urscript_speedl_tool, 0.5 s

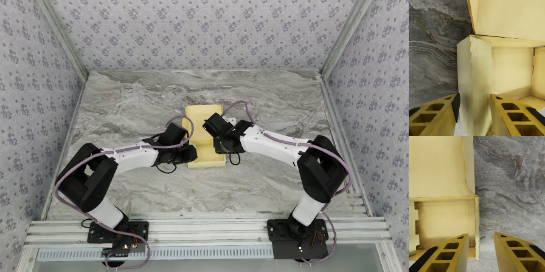R 82 857 476, 0 90 43, 100 -1 3, 28. L -61 909 458, 40 85 34, 90 -44 2, 32. Camera 942, 0 86 52, 100 0 0

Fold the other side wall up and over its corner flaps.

speedl(in_tool([0.137, 0.015, -0.018, 0.02, -0.07, 0.01]), a=5) # right
rq_move(154) # right
speedl(in_tool([-0.001, -0.005, 0.005, 0.20, 0.05, 0.10]), a=5) # left
rq_move(182) # left
